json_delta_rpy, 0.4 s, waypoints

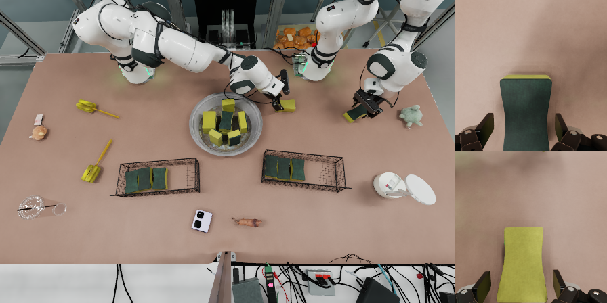R 232 304 46, 0 59 -81, 100 1 0, 78. L 287 713 37, 0 0 -100, -88 -47 0, 76. Camera 829 25 931, -34 -1 -94, 0 100 -1

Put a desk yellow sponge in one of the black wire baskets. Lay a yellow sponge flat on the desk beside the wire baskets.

{"right": {"position": {"x": -0.7, "y": 28.8, "z": -25.8}, "rotation": {"roll": 1.6, "pitch": 0.2, "yaw": -0.1}, "grip": 0.43}, "left": {"position": {"x": -0.1, "y": 1.5, "z": -8.1}, "rotation": {"roll": -0.2, "pitch": -0.1, "yaw": -0.1}, "grip": 0.37}}
